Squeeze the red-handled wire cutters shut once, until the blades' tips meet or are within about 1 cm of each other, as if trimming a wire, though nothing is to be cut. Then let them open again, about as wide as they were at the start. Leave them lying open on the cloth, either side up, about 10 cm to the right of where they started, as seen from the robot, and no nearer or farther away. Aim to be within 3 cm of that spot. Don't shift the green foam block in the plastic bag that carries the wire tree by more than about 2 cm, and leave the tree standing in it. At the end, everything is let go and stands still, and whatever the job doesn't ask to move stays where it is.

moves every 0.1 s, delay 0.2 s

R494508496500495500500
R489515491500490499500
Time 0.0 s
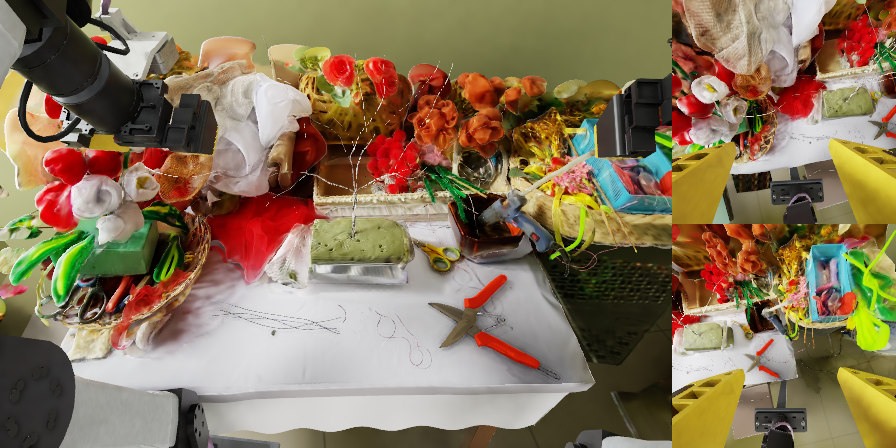C548 R582567330504587549599501489094 L447570343506588547599500488094

R482524485501484499500
R476524483504479499500
R479516488505480499500
R478516490506479499500
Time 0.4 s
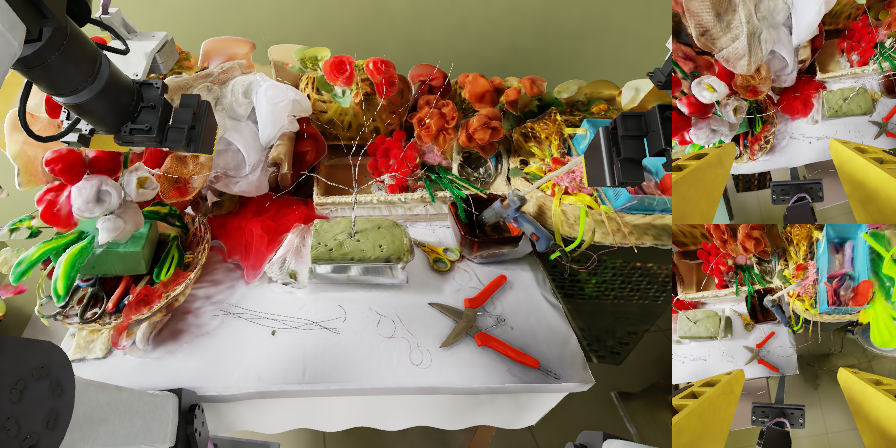C548 R578576325499589546600502499094 L447570343506588547599500488094

R477519491506477499500
R479519491505479499500
R478519490505478499500
R477521490505477499500
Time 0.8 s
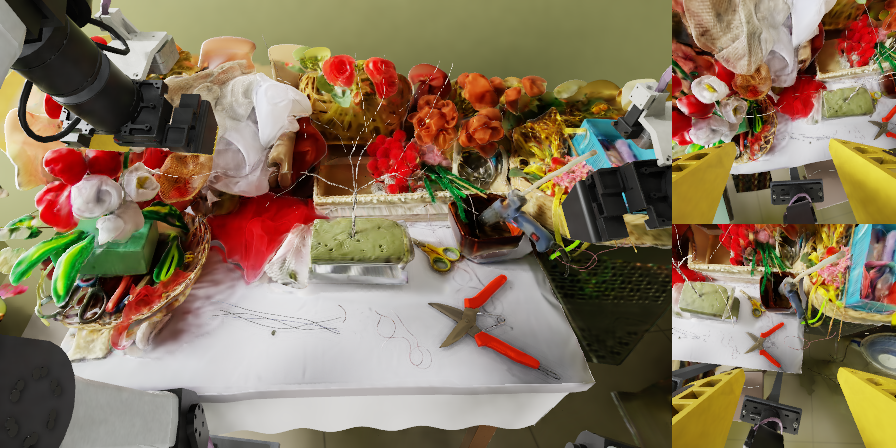C548 R573583321491588546599501516094 L447570343506588547599500488094

R479520490504479499500
R478521489504478499500
R478523489505477500500
R480520490505480500500
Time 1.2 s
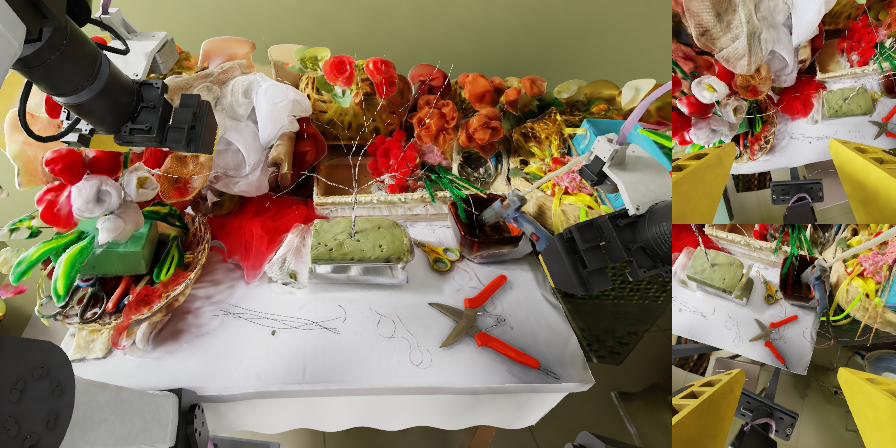C548 R567592316483588544593500536094 L447570343506588547599500488094

R478523489504479500500
R477524490505477500500
R480522491504480501500
R480524491504479501500
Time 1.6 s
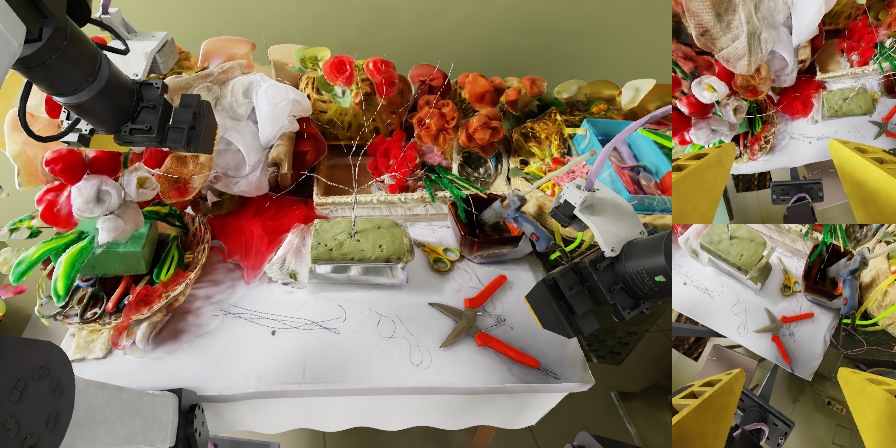C548 R562602311475588540584499554094 L447570343506588547599500488094

R478525492505477501500
R479523493504480501500
R479525494504479501500
R479527498504478501500
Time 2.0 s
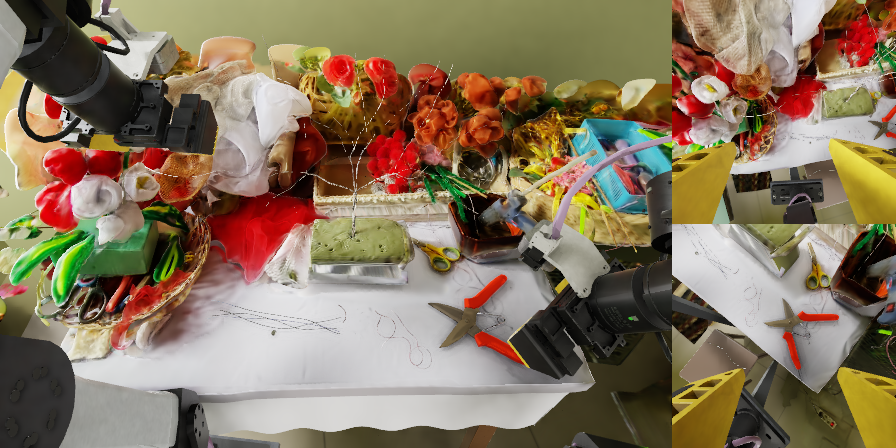C548 R556612307468588534572499570094 L447570343506588547599500488094

R482525498504481501500
R483526505504480501500
R483527512505479501500
R485525513504481502500
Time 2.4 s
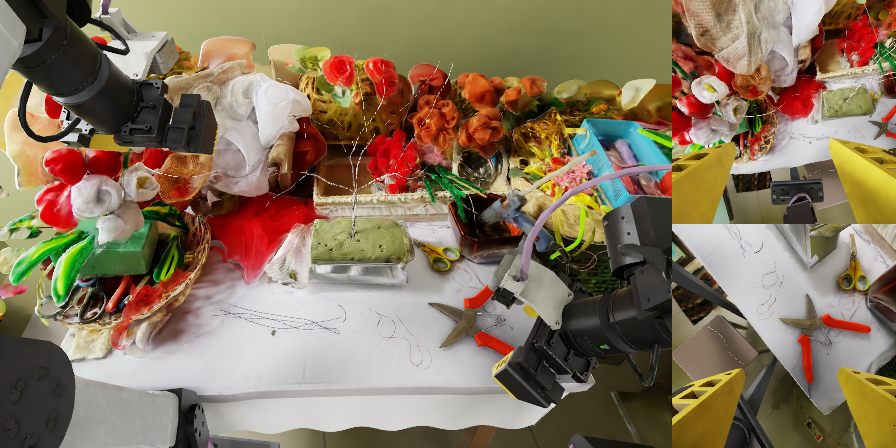C548 R552621305463588530557497582094 L447570343506588547599500488094

R488520518504482502500
R491512523505484502500
R491509525506484502500
R492505523505486502500
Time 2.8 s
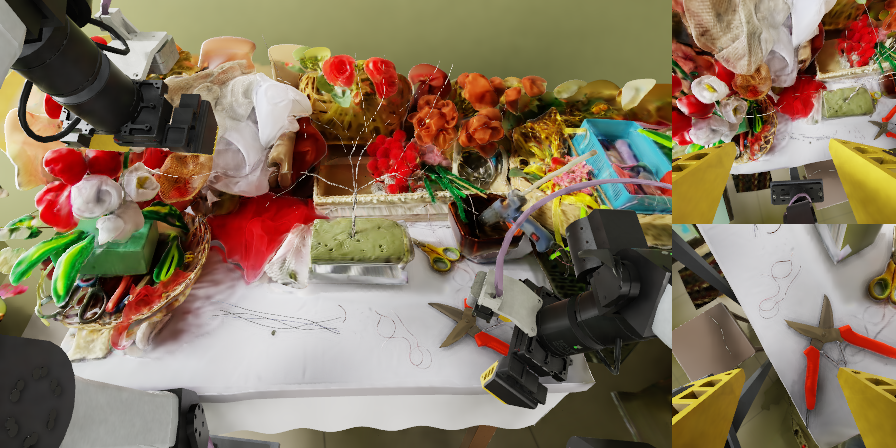C548 R549630308459589521544499590094 L447570343506588547599500488094

R493499521506488502500
R494495519506490502500
R494495515505491503500
R495495513503492503500
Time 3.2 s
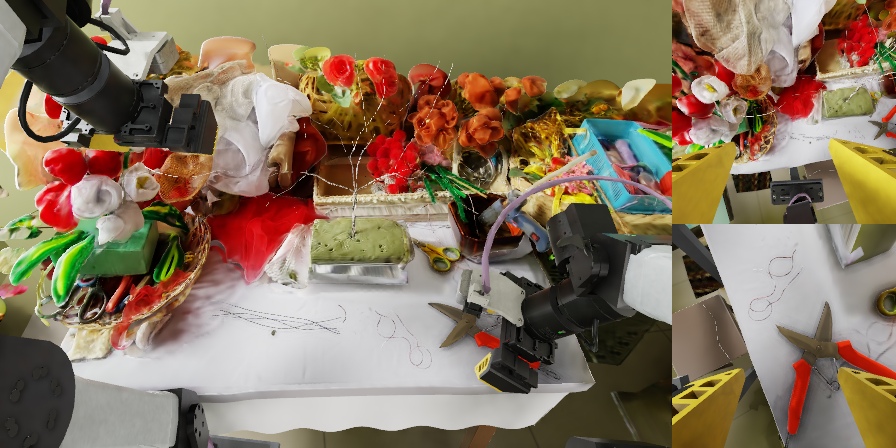C548 R548634314457589517532497595094 L447570343506588547599500488094

R495496512502493503500
R495496511501493503500
R495496511501494503500
R495495508501495503500
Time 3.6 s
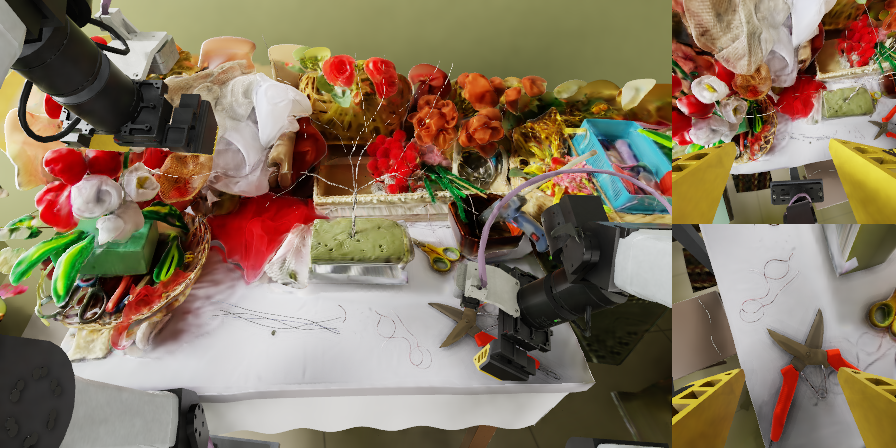C548 R548634317456588516527496596094 L447570343506588547599500488094

R495494505501496503500
R495494502501497503500
R495495501500498503500
R495495500500499503500
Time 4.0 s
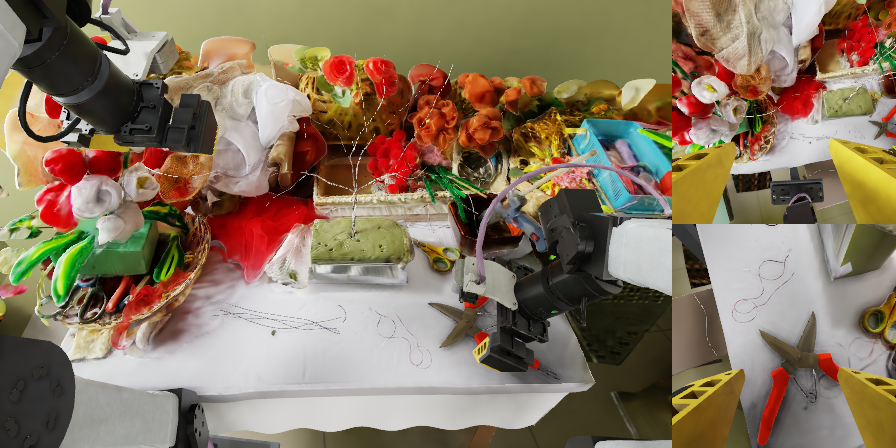C548 R548635320456588516523494597094 L447570343506588547599500488094

R495495500500499503500
R496495500499499503500
R497496500
R498498498
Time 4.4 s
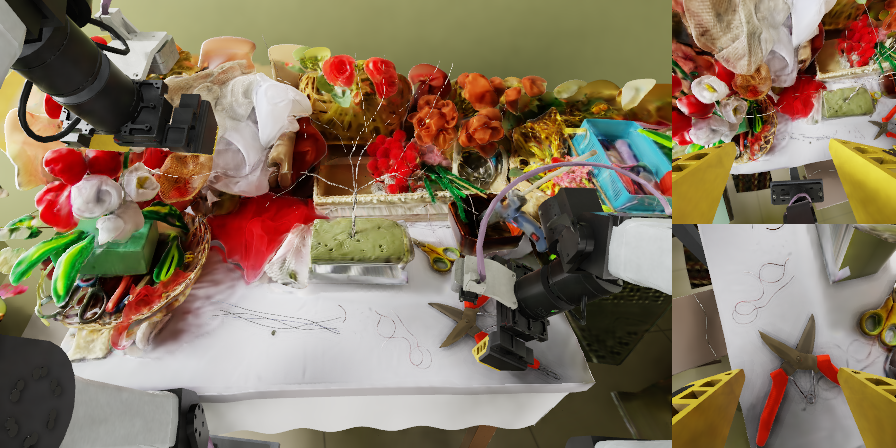C548 R548634320455588516523494597094 L447570343506588547599500488094

R499501496
R500502496
R500502498
R500502498
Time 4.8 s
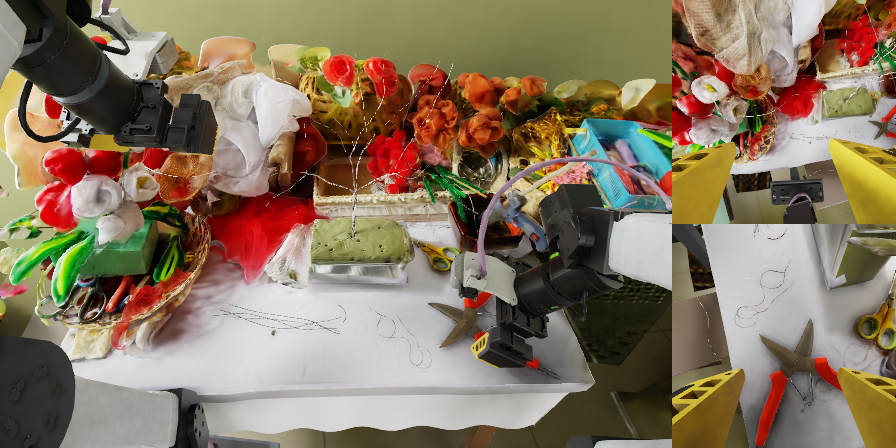C548 R547633321453587515522495597094 L447570343505588547599500488094

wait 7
R495505506499500498500
R492508512499501496500
R493508515499502496500
R498508518501504494500
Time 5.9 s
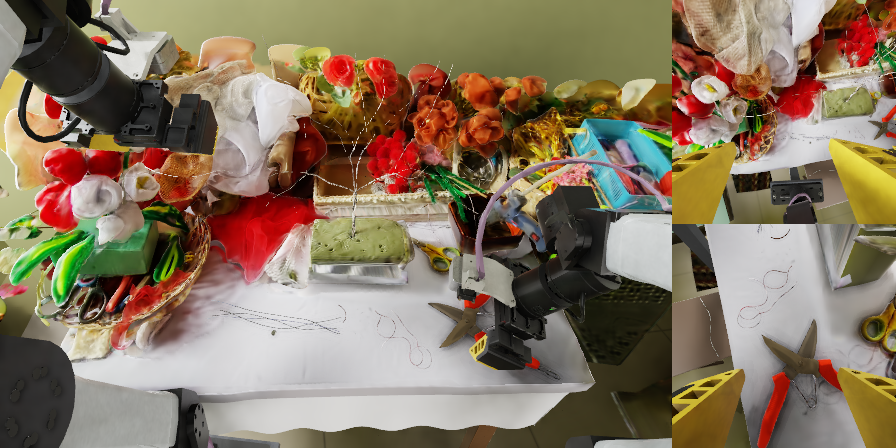C548 R546634320453587513520497598094 L447570343505588547599500488094

R502507519502504494500
R503507519503504494500
R504504517503504495500
R504503516503503495500
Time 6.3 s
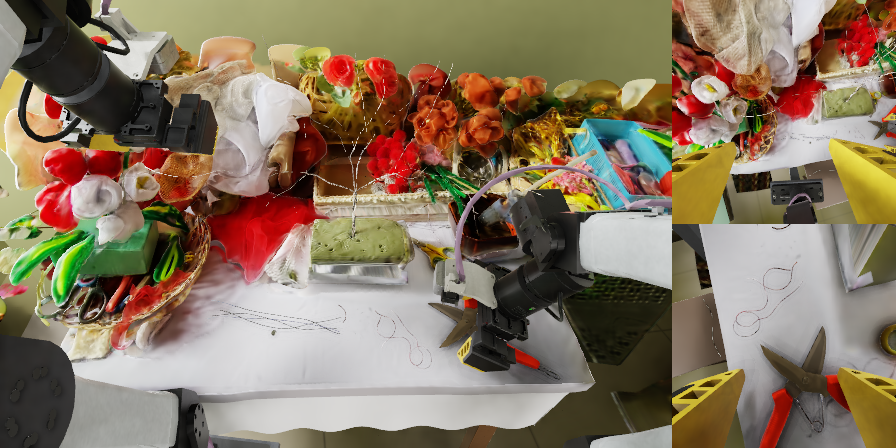C548 R543638321455589509520500598094 L447570343505588547599500488094

R504504513502502495500
R504506512500501495500
R505506512500500495500
R505504511500501495500
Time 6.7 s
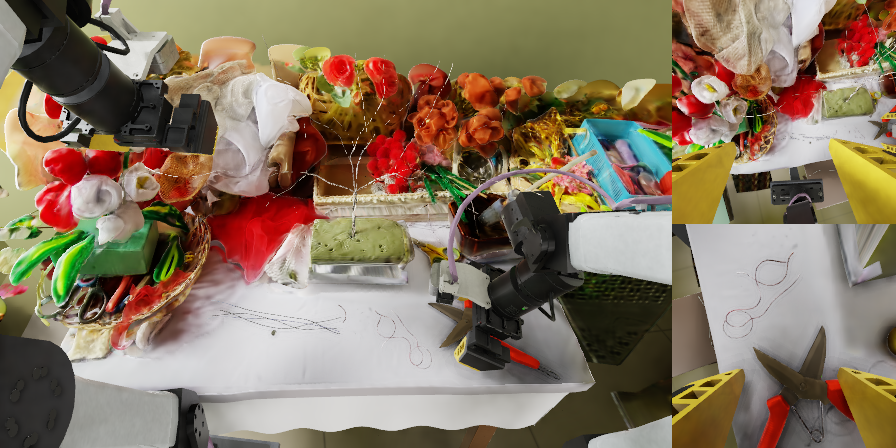C548 R543641322457590508521501598094 L447570343505588547599500488094

R506502509501501495500
R506500507502501496500
R506500507502502496500
R506500507502502496500
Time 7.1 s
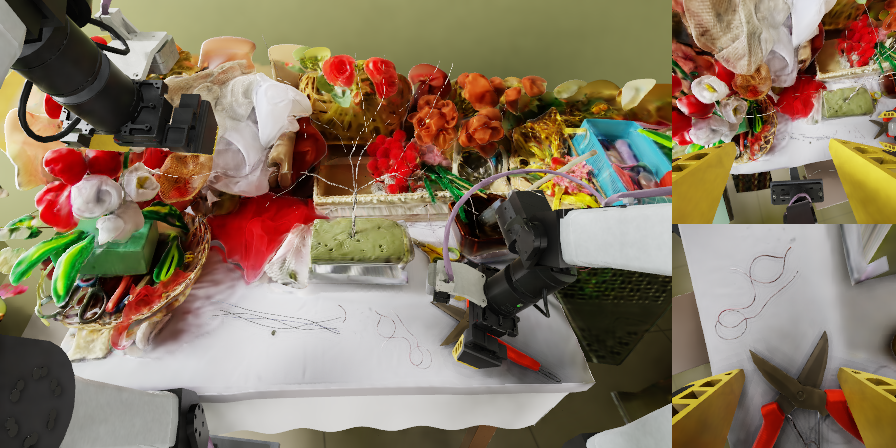C548 R542642323458591507520502598094 L447570343505588547599500488094

R506500507501502496500
R505500507501502496500
R504500506501501497500
R502500504
R500499502
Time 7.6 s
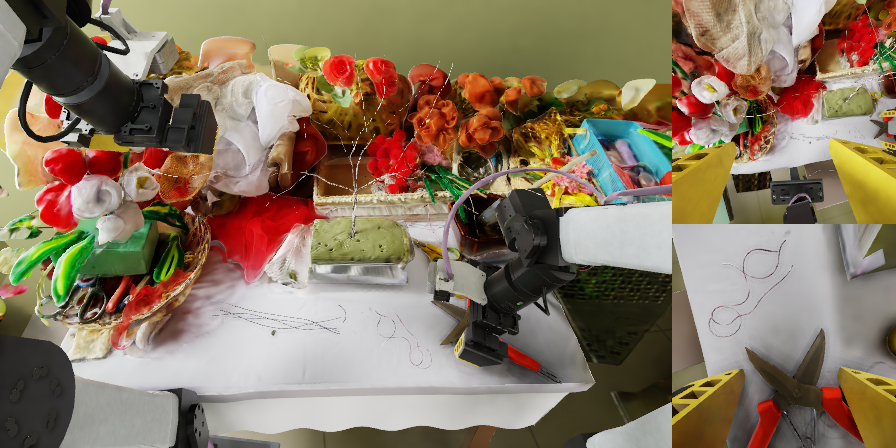C548 R544642324461592508521501598094 L447570343505588547599500488094

hold
hold
hold
hold
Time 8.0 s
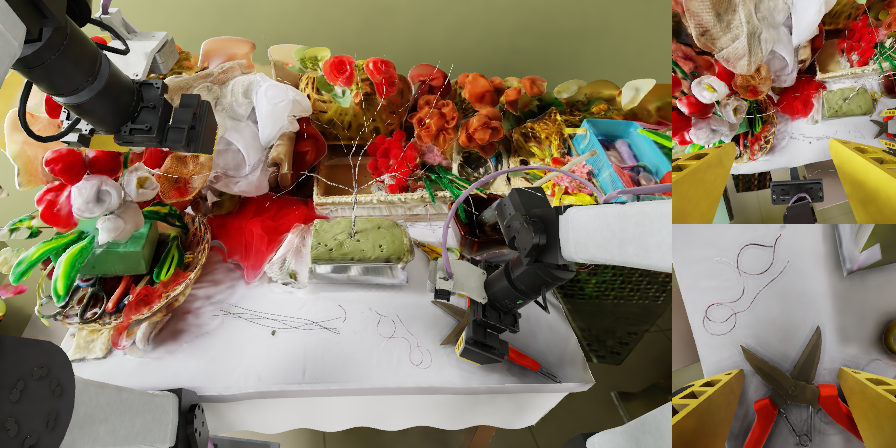C548 R544642325463592508521500598094 L447570343505588547599500488094

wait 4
R502500495500497499500
R506500490499494497500
R510500485498491495500
R514500480497489493500
R516499479497489492500
R518499478497489491500
R518499484497492493500
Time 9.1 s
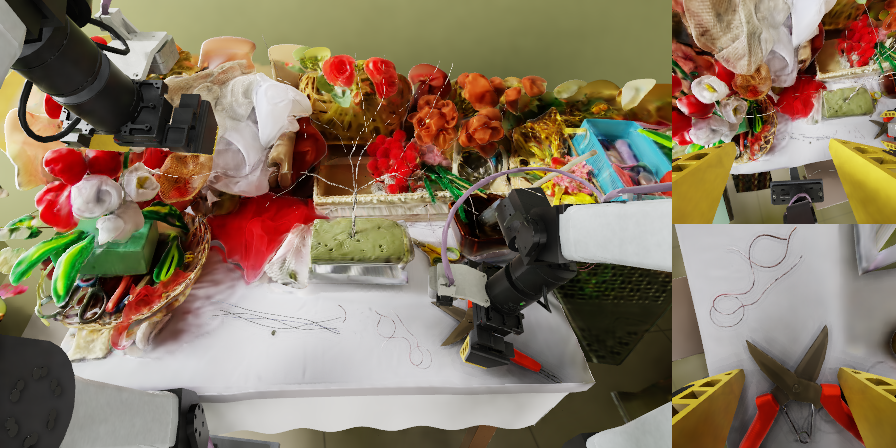C548 R546642322465594505512500599094 L447570343505588547599500488094

R517499490498495495500
R516499493498497496494
R515499494498498497494
R511500494498499497488
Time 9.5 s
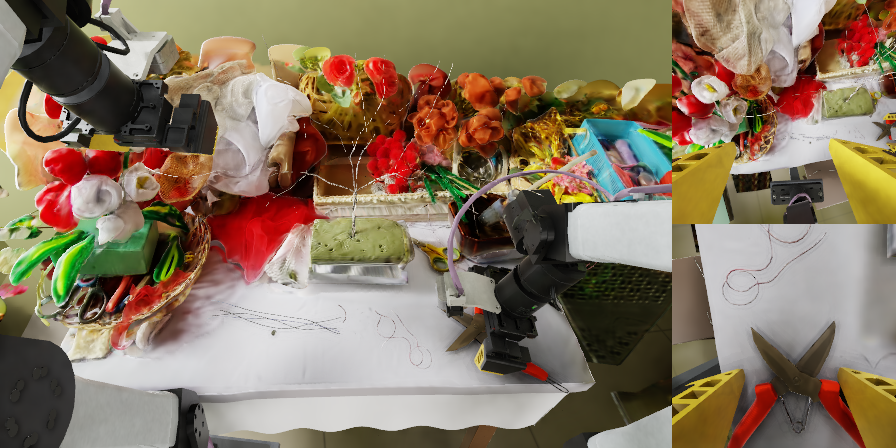C548 R549642320468595502506500600092 L447570343505588547599500488094

R508501493498499498488
R506501493497499498488
R505502492497499498488
R505502493497500498488
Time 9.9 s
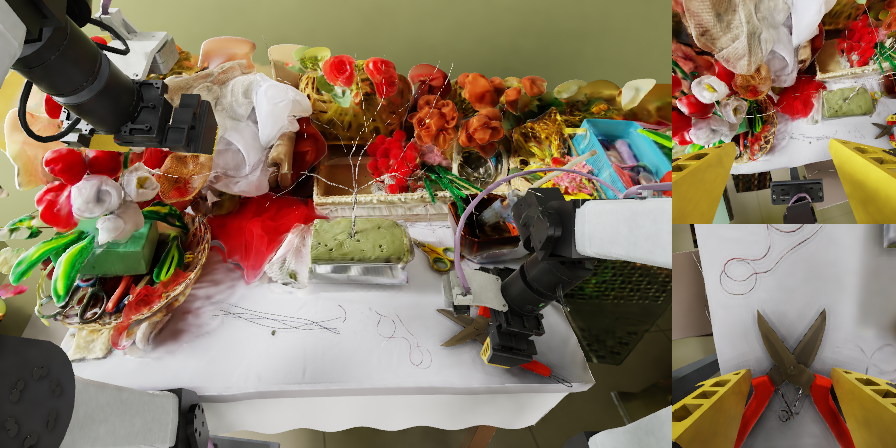C548 R551642321469595502505499600077 L447570343505588547599500488094

R505502493497500498488
R504502493497500498488
R503502494498500499488
R502502495499500499488
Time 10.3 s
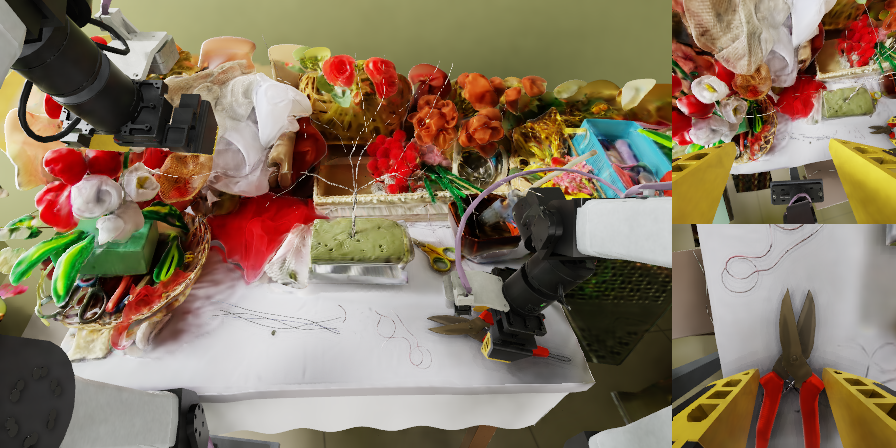C548 R551642320470595502505500600061 L447570343505588547599500488094

R502502497499500499488
R501501497499500500488
R500501498499500500494
R500501498499500500494
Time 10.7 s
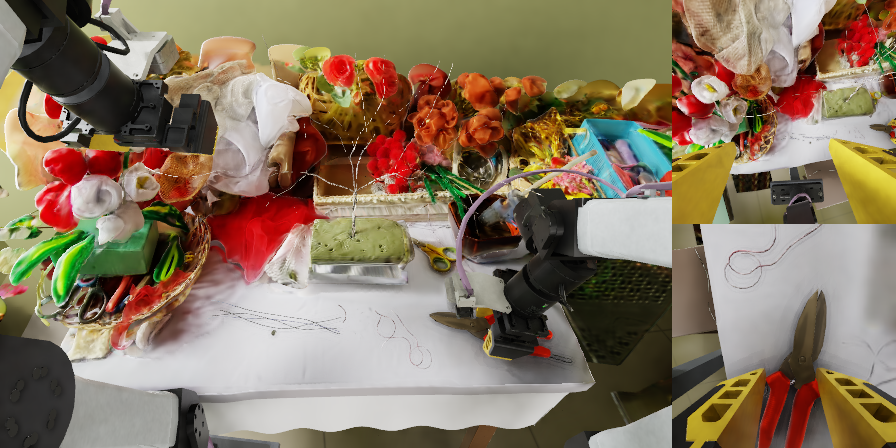C548 R552642320470596501504501600050 L447570343505588547599500488094

R501496497499501500494
R501491497499501500504
R505485495500502500500
R509480494501504500500
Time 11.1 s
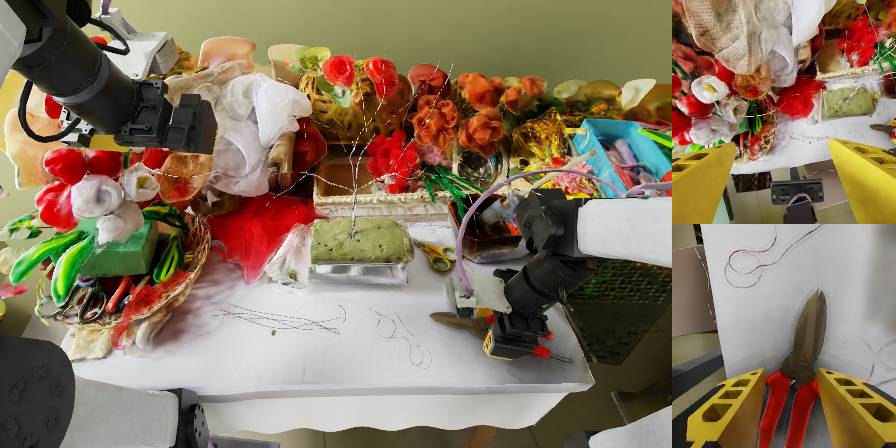C548 R552642319471596500505501600050 L447570343505588547599500488094

R506481499503503500500
R502486503504501501500
R498491505503500501500
R498492506503500501500
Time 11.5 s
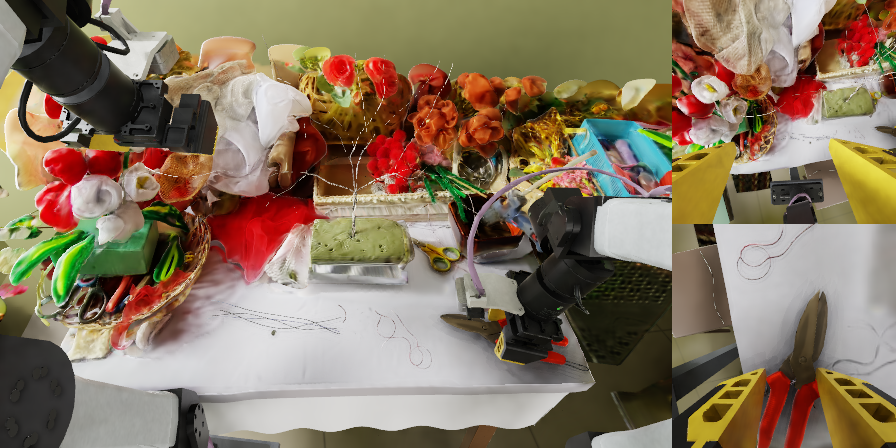C548 R555639316472596499509503600050 L447570343505588547599500488094

R498492507504500501500
R498492508504500501500
R498492508504500501500
R498493507503500501500
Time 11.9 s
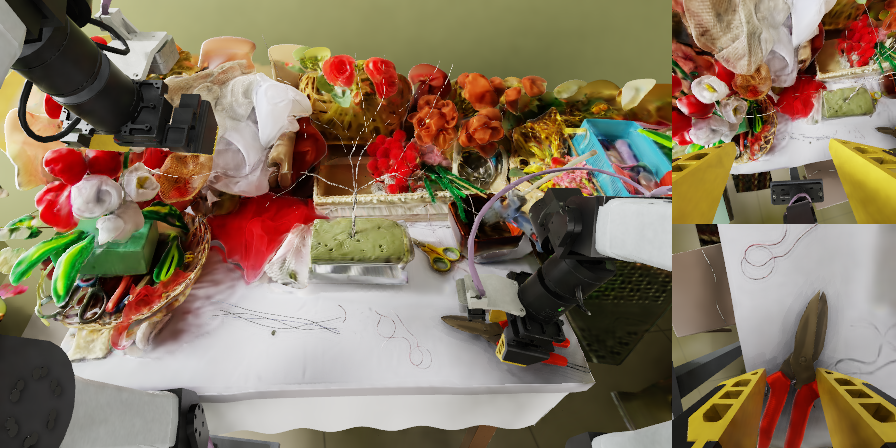C548 R555638316472596499509503600050 L447570343505588547599500488094

R498495506
R498498503
R497499501
R498500500
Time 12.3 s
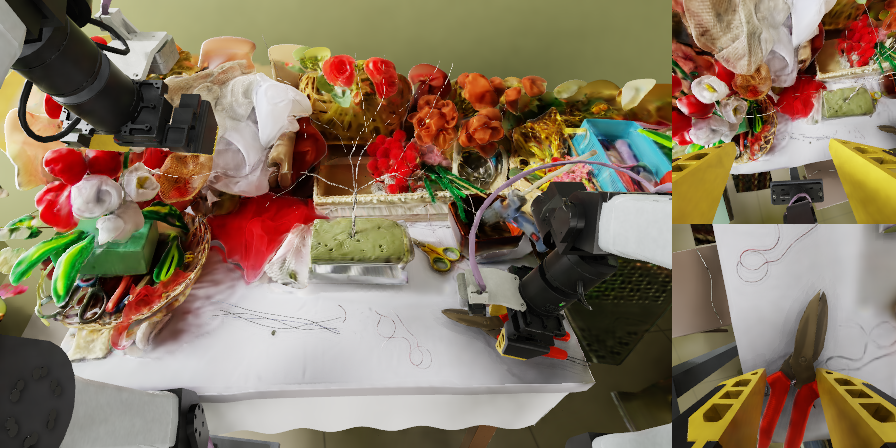C548 R555637318472596502509501600050 L447570343505588547599500488094

R498500500
R512500500501503502500
R523500499502506502500
R523500499502505501500
R521504499502503501500
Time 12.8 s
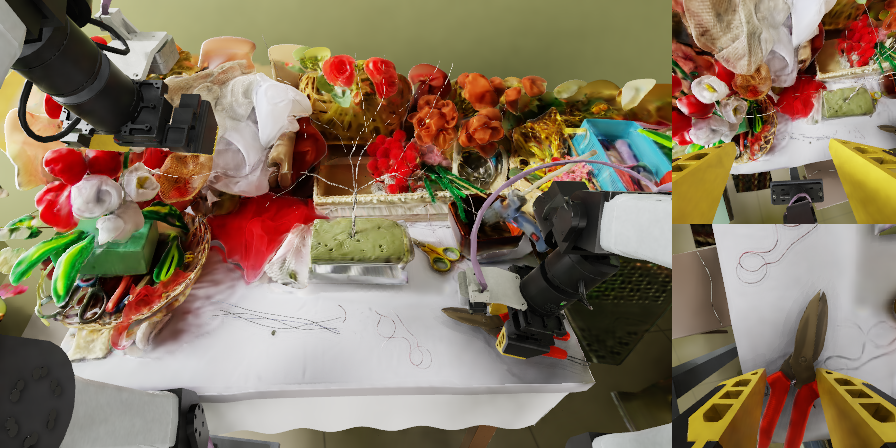C548 R557637318471596503511500599050 L447570343505588547599500488094

R517507499502502501500
R518509500501503501500
R516511500501502501500
R512512500500501501500
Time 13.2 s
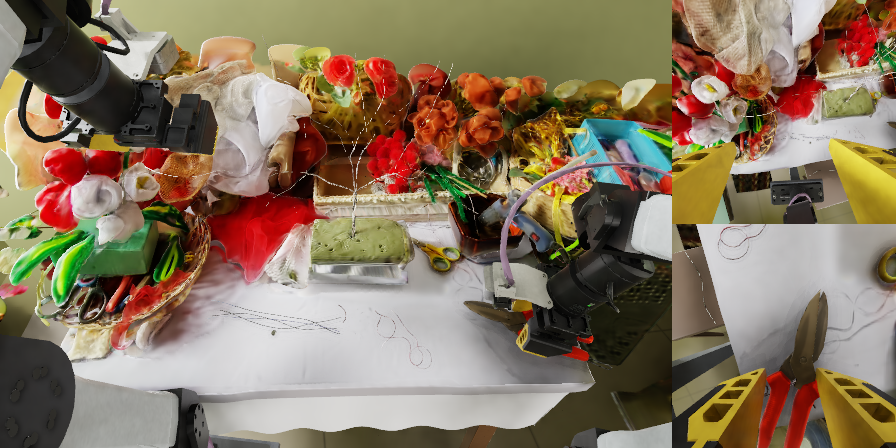C548 R565636319471595509519497598050 L447570343505588547599500488094

R508511499
R505512499500500501500
R504514500500501501500
R504516500
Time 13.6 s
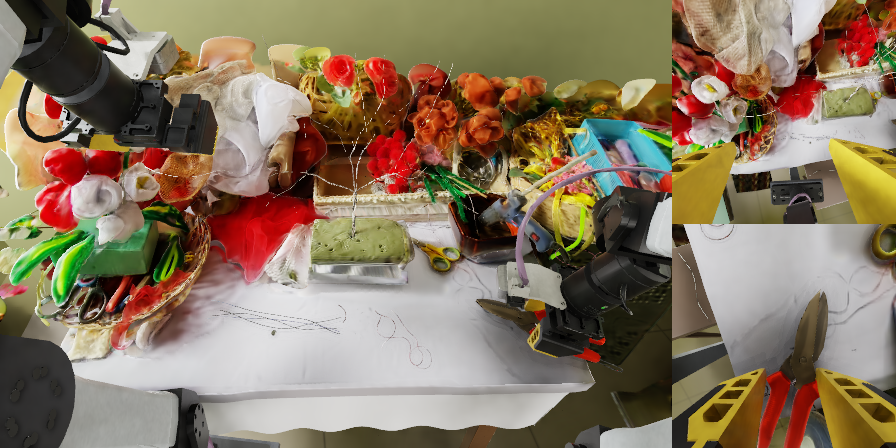C548 R568637320471595510521496598050 L447570343505588547599500488094

R503517499499502501500
R502515499
R501512498
R500510497
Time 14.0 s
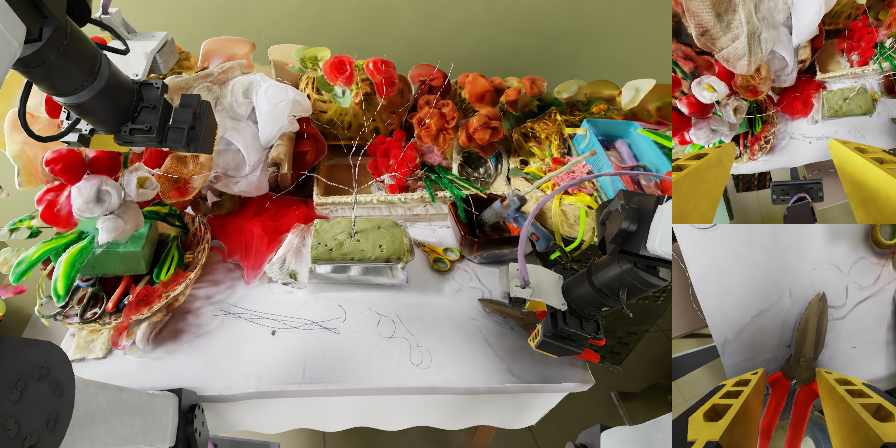C548 R570640321471595512522495597050 L447570343505588547599500488094

R500510496
R500510495
R499509495
R499508495
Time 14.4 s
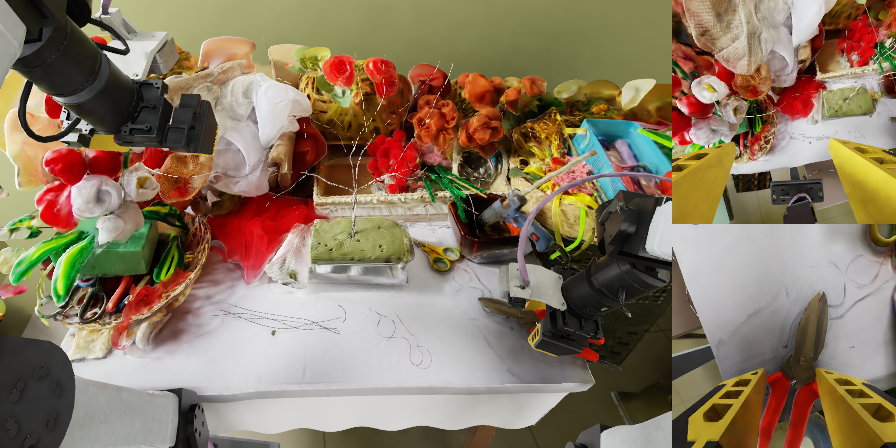C548 R570640321471595513523494597050 L447570343505588547599500488094

R500504498
R500504498
R499504498
R499504498
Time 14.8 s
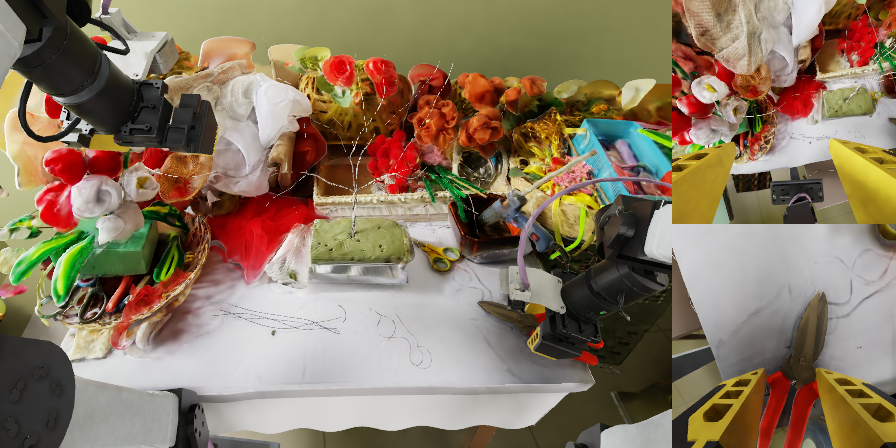C548 R570641321470595512523495597049 L447570343505588547599500488094

R500503498
R500503498
R500503498
R500503498
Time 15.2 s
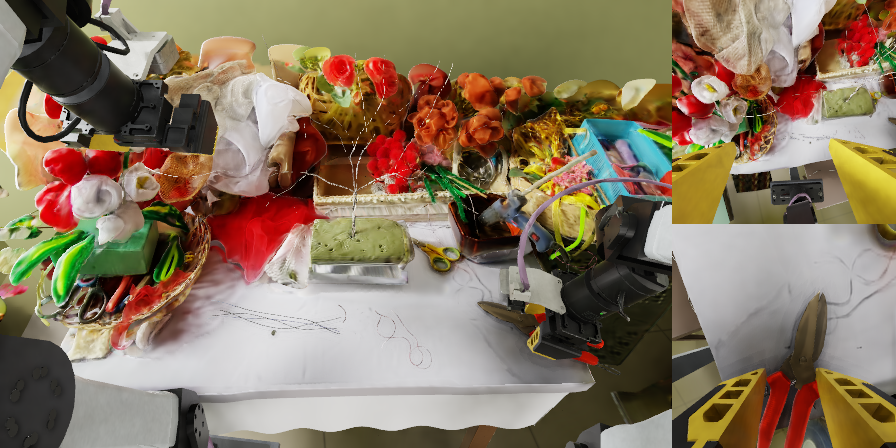C548 R570641321470595512523495597049 L447570343505588547599500488094

R500503498
R500503498
R500503498
R500502498
R500503498
R499503498499500500514
R499503498499500500511
R499501499499500500518
R500500500500500500511
R500500500500500500507
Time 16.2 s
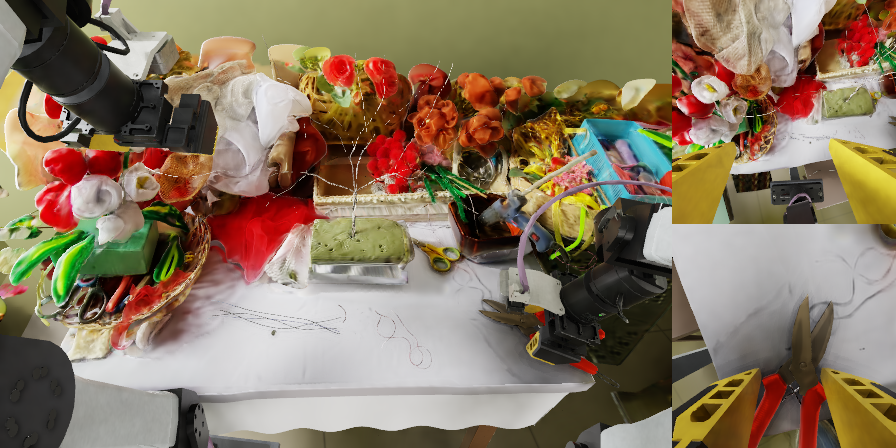C548 R570642321469594512523495597062 L447570343505588547599500488094

R499501497
R499501497
R499501497
R499498497500500500500
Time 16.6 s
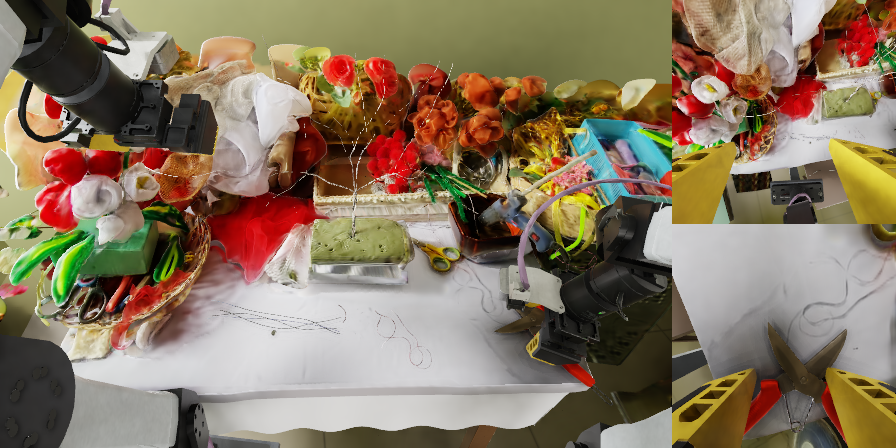C548 R570642322470594514523493597071 L447570343505588547599500488094

R498495497
R497488496502500499506
R497481495503500499506
R494478482501500499516
R492478471500500500513
R492484471498500500507
R492485468497500501506
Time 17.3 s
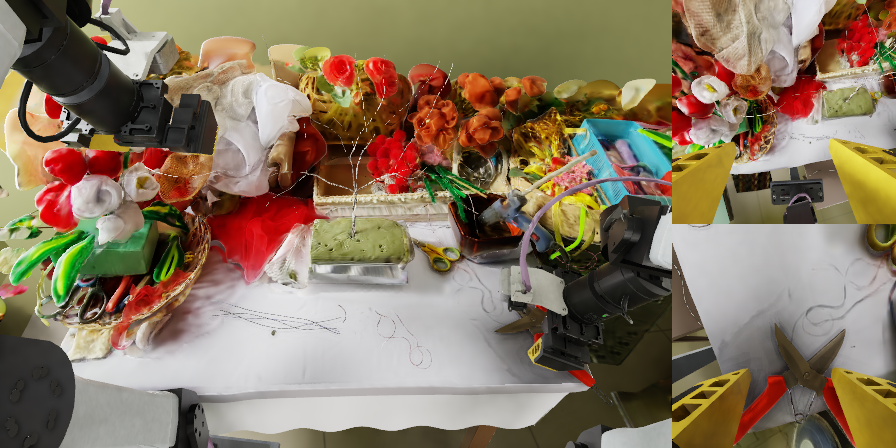C548 R569638318470594516523490597088 L447570343505588547599500488094

R493485472497500501506
R493484471
R493485474
R494487478498499500500
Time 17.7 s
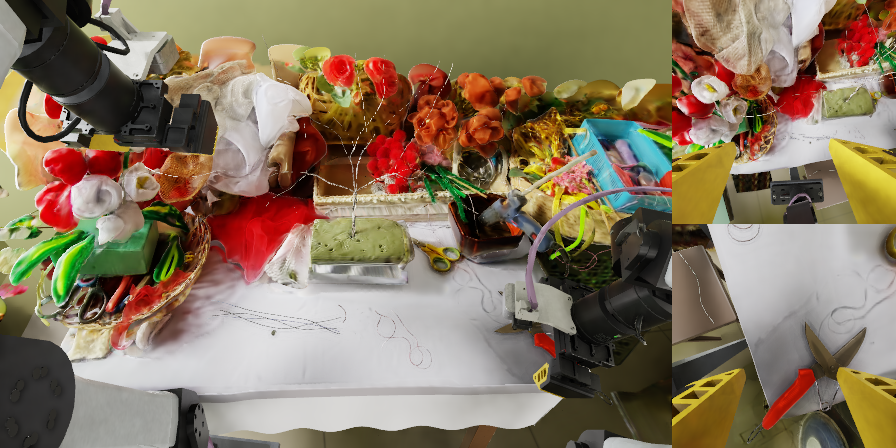C548 R567636311470594515524493597093 L447570343505588547599500488094

R494483478
R494478477
R496481482
R497486488
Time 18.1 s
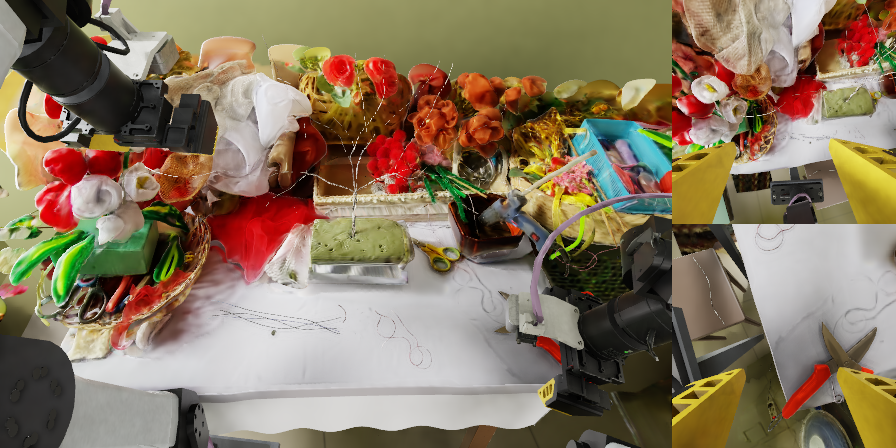C548 R565632304470594514524493597093 L447570343505588547599500488094

R499490494
R500491497
R501491499
R501491499
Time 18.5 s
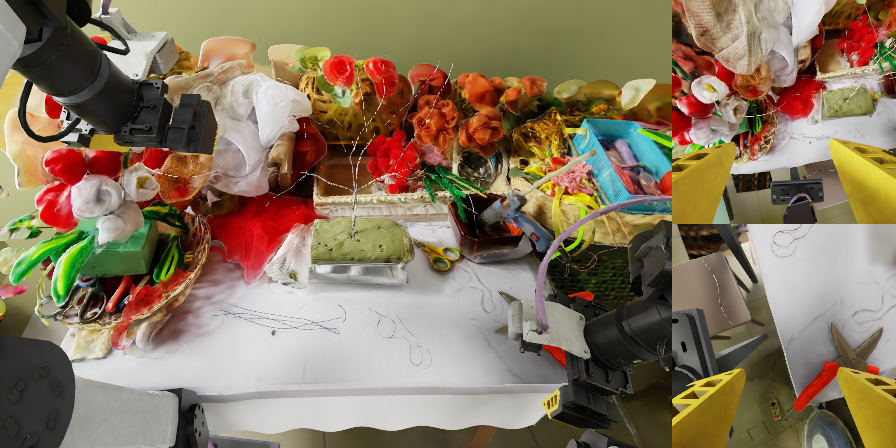C548 R565631301469594513524495597093 L447570343505588547599500488094

R501491501
R502493502
R501496501
hold
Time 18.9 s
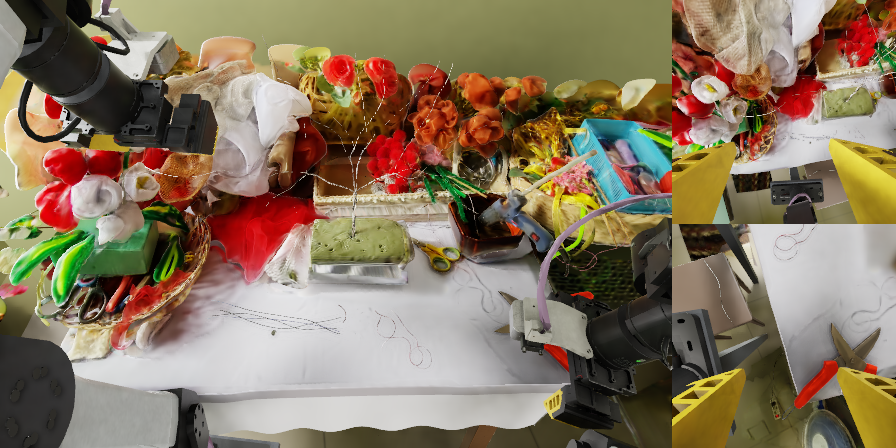C548 R565629301469594513523495597093 L447570343505588547599500488094

hold
hold
hold
hold
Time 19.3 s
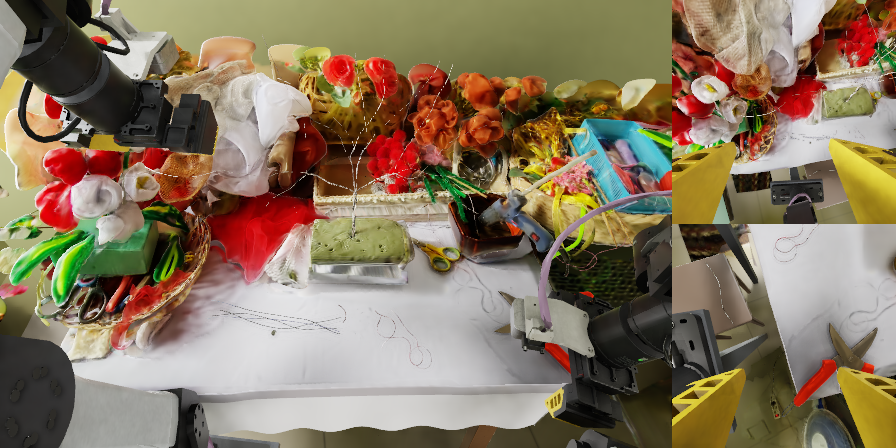C548 R565629301469594513523495597093 L447570343505588547599500488094

hold
hold
hold
hold
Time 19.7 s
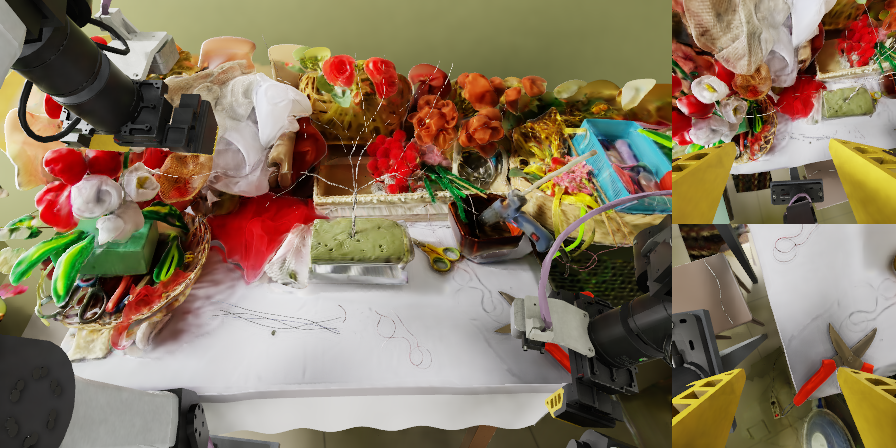C548 R565629301469594513523494597093 L447570343505588547599500488094

hold
hold
hold
hold
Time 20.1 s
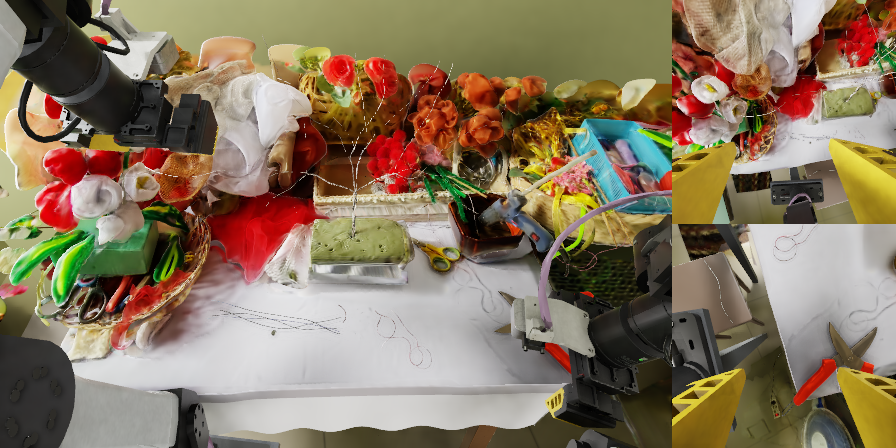C548 R565629301469594513523494597093 L447570343505588547599500488094

hold
hold
hold
hold
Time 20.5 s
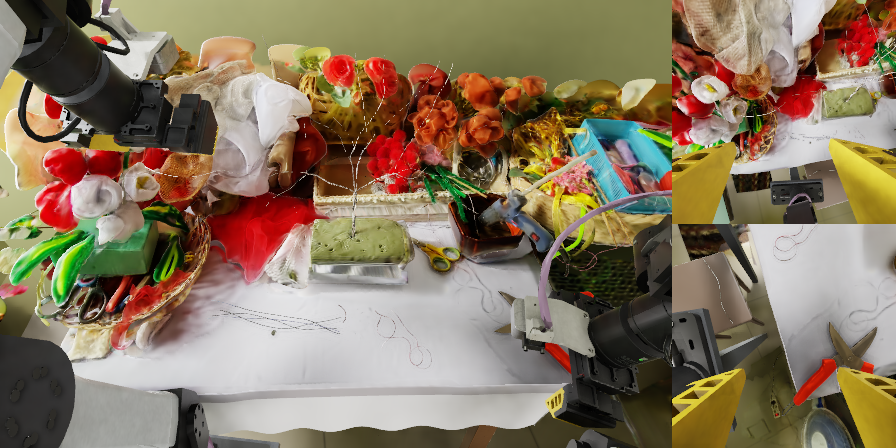C548 R565629301469594513523494597093 L447570343505588547599500488094

done
